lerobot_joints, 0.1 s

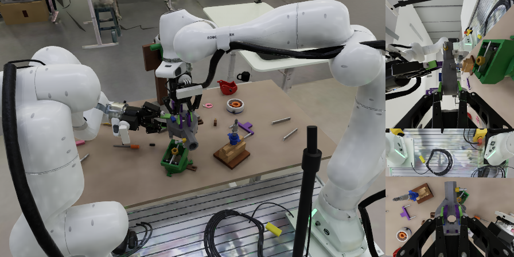R joints 19 11 32 -96 6 95 -130, 323 51 220, -26 -1 -96, -6 100 0, 39. L joints -4 17 -3 -124 -72 77 -126, 388 96 170, -48 -88 -1, -1 1 -100, 41. Camera -397 231 834, 72 -21 -66, -28 -96 0
{"right_j1.pos": 19.5, "right_j2.pos": 11.1, "right_j3.pos": 32.4, "right_j4.pos": -96.2, "right_j5.pos": 6.1, "right_j6.pos": 95.3, "right_j7.pos": -130.4, "right_grip.pos": 45, "left_j1.pos": -4.3, "left_j2.pos": 17.4, "left_j3.pos": -3.0, "left_j4.pos": -124.4, "left_j5.pos": -72.0, "left_j6.pos": 76.8, "left_j7.pos": -126.3, "left_grip.pos": 47}

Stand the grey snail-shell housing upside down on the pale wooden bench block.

{"right_j1.pos": 19.5, "right_j2.pos": 11.1, "right_j3.pos": 32.4, "right_j4.pos": -96.3, "right_j5.pos": 6.1, "right_j6.pos": 95.4, "right_j7.pos": -130.4, "right_grip.pos": 56, "left_j1.pos": -4.3, "left_j2.pos": 17.4, "left_j3.pos": -2.9, "left_j4.pos": -124.4, "left_j5.pos": -72.0, "left_j6.pos": 76.8, "left_j7.pos": -126.3, "left_grip.pos": 1}
